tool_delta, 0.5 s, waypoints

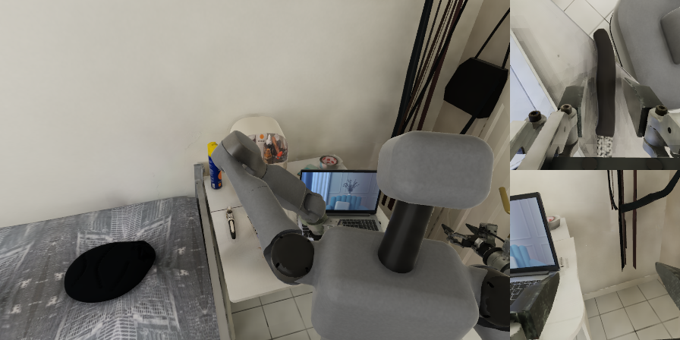R 714 830 727, -6 29 95, 100 3 5, 88. L 296 1034 687, 34 92 -20, -51 0 -86, 33. Camera 1046, 0 62 78, 100 0 0

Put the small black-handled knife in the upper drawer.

L500500500500500500471
